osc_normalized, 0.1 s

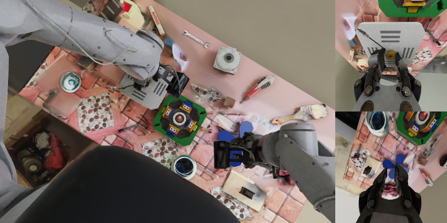R 329 -138 145, -19 30 -93, 84 55 1, 19. L 370 197 100, 0 1 -100, -100 -6 0, 24. Camera 198 8 1078, 13 8 -99, 54 -84 0

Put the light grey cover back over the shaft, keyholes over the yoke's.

[0.000, -0.077, 0.015, 0.000, 0.000, 0.000, 0.67, -0.025, -0.060, 0.028, 0.002, -0.002, -0.009, 1.00]
